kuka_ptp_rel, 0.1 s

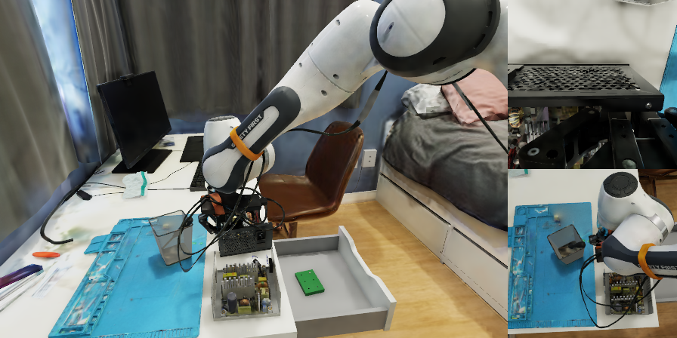R joints 9 44 14 -95 -12 140 42, 634 265 36, 1 5 -100, 23 97 5, 4. Camera -1 456 535, 83 -38 -40, -43 -90 -2

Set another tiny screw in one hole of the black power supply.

PTP_REL {A1 -0.03, A2 -0.07, A3 0.01, A4 -0.10, A5 0.01, A6 0.01, A7 0.00}
GRIP(0.4)
